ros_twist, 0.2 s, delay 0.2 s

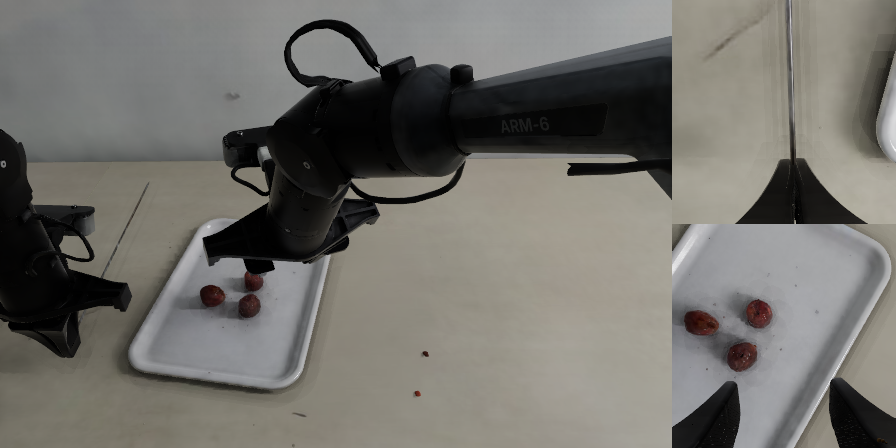R 382 33 106, 42 22 -88, 38 -92 -4, 49. L 326 261 43, 1 0 -100, -2 -100 0, 2. Camera 1 -18 459, 77 -1 -63, -2 -100 -1

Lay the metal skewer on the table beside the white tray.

right_twist: {linear: {x: -0.011, y: 0.044, z: -0.077}, angular: {x: -0.09, y: 0.04, z: 0.05}}
right_gripper: {position: 0.044}
left_twist: {linear: {x: -0.003, y: -0.005, z: -0.072}, angular: {x: 0.00, y: -0.01, z: -0.01}}
left_gripper: {position: 0.000}
